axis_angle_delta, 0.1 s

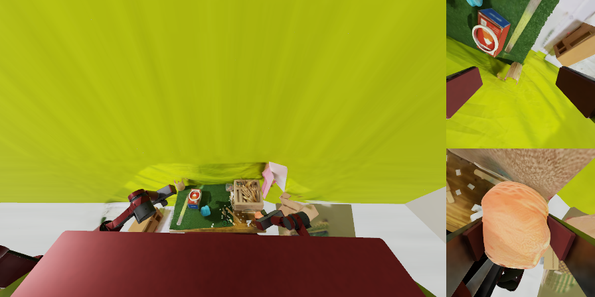R 387 -260 53, 36 17 -92, 43 -90 1, 58. L 435 334 237, 42 0 -91, -45 87 -21, 91. Base. Camera 91 -1 965, 73 1 -68, 2 -100 1

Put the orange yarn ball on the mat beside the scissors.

right position: -0.9 2.7 3.2; rotation: -0.01 0.00 1.00 2.2; gripper: 4.0
left position: 0.0 0.0 0.0; rotation: 0.37 0.10 -0.93 0.1; gripper: 9.2
base: 0.0 0.0 0.0
